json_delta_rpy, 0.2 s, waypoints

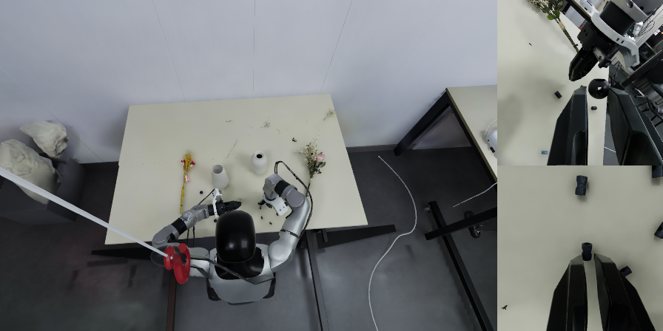R 265 -148 29, -9 -3 -100, -56 83 3, 6. L 254 -2 108, 18 -98 -9, -75 -20 63, 14. Camera -106 -25 1160, 46 -3 -89, -7 -100 0

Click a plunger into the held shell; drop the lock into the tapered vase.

{"right": {"position": {"x": 3.7, "y": 19.3, "z": 28.7}, "rotation": {"roll": 14.5, "pitch": -4.7, "yaw": -2.2}, "grip": 0.00}, "left": {"position": {"x": -0.1, "y": 0.0, "z": -0.2}, "rotation": {"roll": 0.0, "pitch": -0.1, "yaw": 0.0}, "grip": 0.00}}
